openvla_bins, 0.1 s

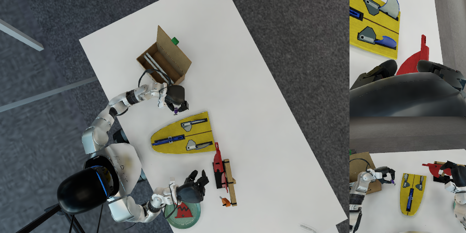R 105 231 853, 42 -67 61, 67 -23 -71, 30, tips -23 62 122, -24 106 122, -53 48 55. L 8 -33 954, -3 67 74, 97 20 -15, 16, tips 23 69 120, 27 102 117, 58 47 55. Camera 1049, 0 -4 -100

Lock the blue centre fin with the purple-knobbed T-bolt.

128 128 128 128 128 128 97 128 128 128 128 128 128 128 128 128 128 130 128 130 128 128 0 128 128 128 128 128 128 128 128 128
